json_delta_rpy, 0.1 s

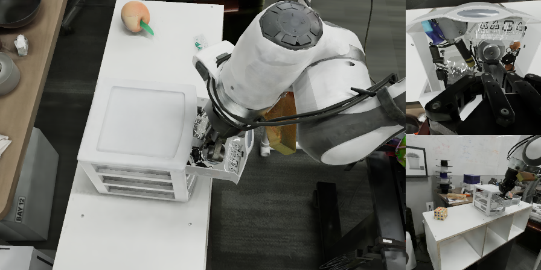R 584 24 159, 27 -2 -96, 8 100 0, 16. Camera 566 360 846, 4 -45 -89, -100 -7 0

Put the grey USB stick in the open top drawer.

{"arm": {"position": {"x": 0.4, "y": -0.2, "z": 0.2}, "grip": 0.00}}
